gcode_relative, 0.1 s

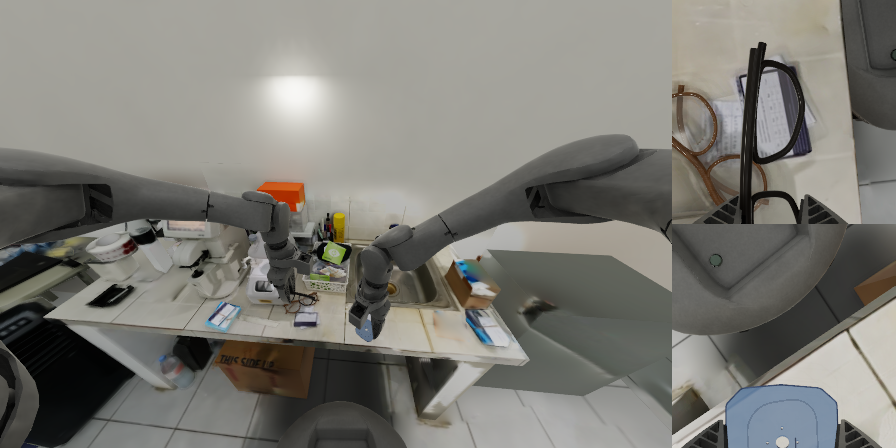R 390 -76 75, 1 1 -100, 62 79 1, 58. L 466 190 136, 0 0 -100, -98 19 -1, 29. Base. Camera 51 24 712, 84 1 -54, 1 -100 0

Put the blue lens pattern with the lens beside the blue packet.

T1 G91 G1 X-1.1 Y8.6 Z0.3 A0.0 B0.0 C2.0 S52.5
T2 G91 G1 X0.0 Y0.0 Z0.0 A0.0 B0.0 C0.0 S24.8
